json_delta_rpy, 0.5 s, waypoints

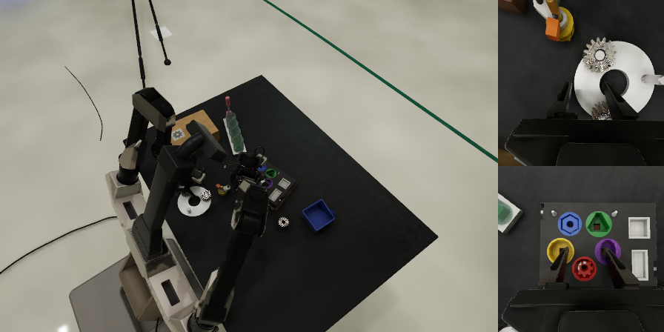R 407 -6 51, 62 20 -76, 30 -95 -1, 66. L 172 102 13, 27 -49 -83, -87 -50 1, 58. Camera 47 -473 1038, 30 46 -84, 83 -56 -1

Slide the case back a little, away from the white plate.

{"right": {"position": {"x": -0.4, "y": -1.1, "z": -5.7}, "rotation": {"roll": -0.4, "pitch": 0.3, "yaw": -0.2}, "grip": 0.12}, "left": {"position": {"x": 25.2, "y": 19.2, "z": 50.0}, "rotation": {"roll": -0.6, "pitch": -0.1, "yaw": 1.3}, "grip": 0.58}}
